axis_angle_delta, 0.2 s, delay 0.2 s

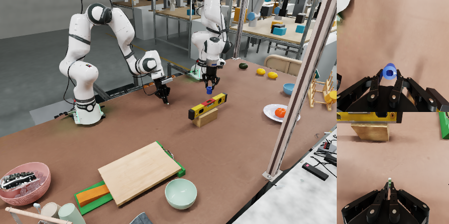R 194 -53 68, 38 3 -93, 10 -99 1, 10. L 283 290 102, 0 0 -100, 97 23 0, 48. Camera 1270 -850 857, -67 51 -55, 61 79 -1

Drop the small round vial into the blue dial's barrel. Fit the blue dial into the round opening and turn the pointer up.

right position: 0.0 0.0 0.0; rotation: -0.43 0.10 -0.90 0.1; gripper: 0.0
left position: 0.2 0.0 -0.2; rotation: 0.27 0.80 0.53 0.2; gripper: 0.8
